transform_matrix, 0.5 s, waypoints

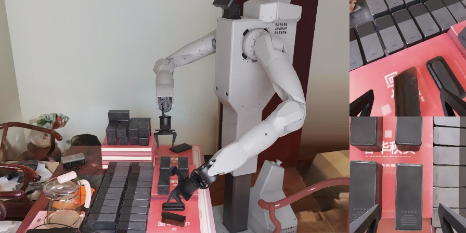R 508 135 206, 15 42 -89, 94 -33 0, 69. L 607 521 159, 49 -50 -71, -71 -70 1, 79. Camera 1053 1762 996, -32 -88 -34, -94 34 0
right matrix: 0.300 0.943 0.146 0.508 0.843 -0.334 0.423 0.135 0.447 -0.004 -0.895 0.206; gripper: 0.069
left matrix: 0.504 -0.710 0.492 0.607 -0.502 -0.704 -0.501 0.521 0.703 0.006 -0.712 0.159; gripper: 0.079

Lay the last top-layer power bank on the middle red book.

done
